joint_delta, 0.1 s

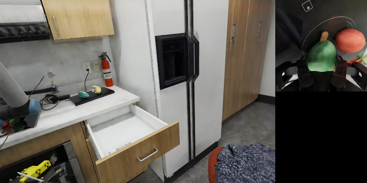R joints -116 -50 114 -195 -77 201, 123 690 39, 8 67 -74, -76 52 39, 52. Camera 190 -455 378, 63 71 -32, 71 -69 -13

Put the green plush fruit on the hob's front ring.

R500500500499500500529
